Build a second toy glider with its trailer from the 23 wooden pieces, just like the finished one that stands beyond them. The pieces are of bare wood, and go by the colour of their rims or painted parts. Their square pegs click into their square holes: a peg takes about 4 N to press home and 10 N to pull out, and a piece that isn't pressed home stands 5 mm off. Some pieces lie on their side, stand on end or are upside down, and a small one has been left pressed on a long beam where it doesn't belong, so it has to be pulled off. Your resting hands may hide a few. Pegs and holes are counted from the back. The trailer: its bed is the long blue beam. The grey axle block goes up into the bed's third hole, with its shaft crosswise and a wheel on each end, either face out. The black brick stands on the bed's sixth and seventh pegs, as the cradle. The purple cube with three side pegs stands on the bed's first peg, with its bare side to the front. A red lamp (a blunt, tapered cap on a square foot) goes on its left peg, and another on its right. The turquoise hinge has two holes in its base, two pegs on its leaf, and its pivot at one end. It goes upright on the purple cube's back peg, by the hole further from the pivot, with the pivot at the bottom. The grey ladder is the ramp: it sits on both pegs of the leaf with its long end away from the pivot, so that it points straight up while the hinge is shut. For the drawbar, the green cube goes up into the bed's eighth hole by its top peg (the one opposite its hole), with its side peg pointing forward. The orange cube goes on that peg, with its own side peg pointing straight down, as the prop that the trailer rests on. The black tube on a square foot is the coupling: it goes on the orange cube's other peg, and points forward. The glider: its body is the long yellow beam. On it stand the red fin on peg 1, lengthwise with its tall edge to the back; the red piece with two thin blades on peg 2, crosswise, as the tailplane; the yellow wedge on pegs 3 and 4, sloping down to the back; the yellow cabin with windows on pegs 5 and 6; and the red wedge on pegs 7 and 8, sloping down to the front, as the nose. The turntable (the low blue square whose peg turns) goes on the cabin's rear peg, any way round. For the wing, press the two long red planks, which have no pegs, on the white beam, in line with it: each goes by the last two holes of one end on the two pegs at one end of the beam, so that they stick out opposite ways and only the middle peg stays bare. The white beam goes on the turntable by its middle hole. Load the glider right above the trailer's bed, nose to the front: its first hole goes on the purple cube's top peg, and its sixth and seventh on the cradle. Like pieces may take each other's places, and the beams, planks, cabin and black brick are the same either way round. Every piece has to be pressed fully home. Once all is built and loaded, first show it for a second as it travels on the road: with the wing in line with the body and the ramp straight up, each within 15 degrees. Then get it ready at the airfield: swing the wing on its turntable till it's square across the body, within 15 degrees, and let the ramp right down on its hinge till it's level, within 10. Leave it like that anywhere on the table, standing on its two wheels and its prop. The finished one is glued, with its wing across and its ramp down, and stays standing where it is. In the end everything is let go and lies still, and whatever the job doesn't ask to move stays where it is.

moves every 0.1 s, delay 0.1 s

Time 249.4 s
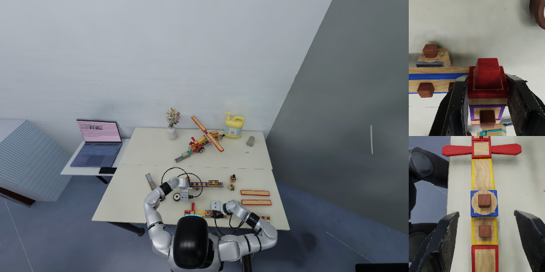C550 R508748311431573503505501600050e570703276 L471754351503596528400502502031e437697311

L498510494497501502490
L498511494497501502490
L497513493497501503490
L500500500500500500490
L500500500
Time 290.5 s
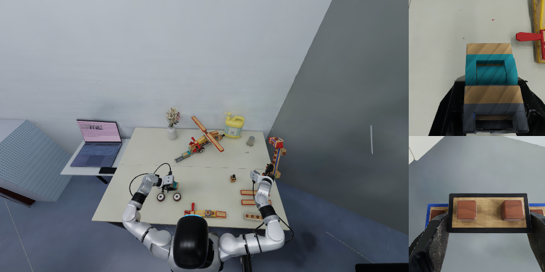C550 R595698356551528581490408538063e569681274 L458733343572569509507506400031e416697293

R499463509510494477490 L528479497495488478490
R494465510510493477490 L528478498496488479490
R491466510510493477490 L528478498496488479490
R488469509509493477490 L529479498496489479490
R487470508509493477490 L528479497495489478490
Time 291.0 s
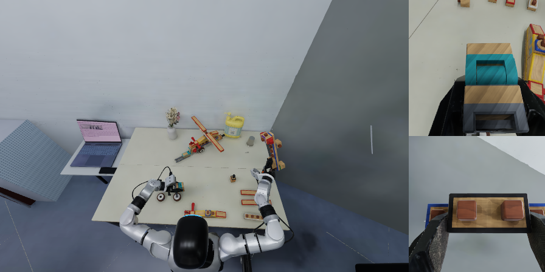C550 R592686360548503588458413526063e569681274 L469729340586549517525489404031e413698289

R485472507509493477490 L528478498496489479490
R484474507509492478490 L527478498496488479490
R482477506509492478490 L527478498496488479490
R480480506509492478490 L526479497496488478490
R476483506508492478490 L526480497496488478490
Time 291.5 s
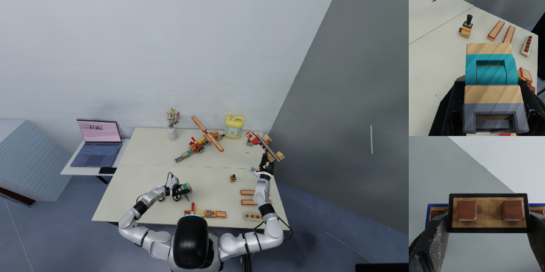C550 R585677364534481592430429511063e568681276 L479726338591528530538469413031e413702287

R476483505509492479490 L527481497496489478490
R475485503509492479490 L526479504499493485490
R473488503509492479490 L523478511502497492490e508515512
R471492502508491479490e500509507 L514482510503499497490e507510510
R470494502508491479490e500510507 L505488506
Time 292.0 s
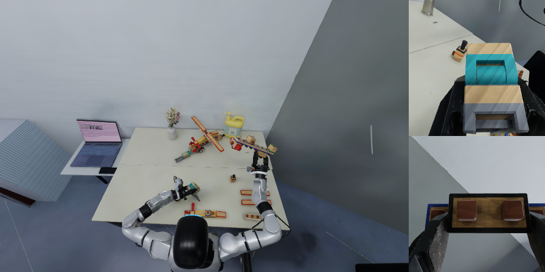C550 R573675367512466593412453494063e568683280 L489722338592513537539456419031e414707287

R469492501510490480490 L499491504
R465488500512489480490 L501492502
R468497499510490480490 L501491501
R469504499508490480490 L501491501
R468511499507490480490 L501493500
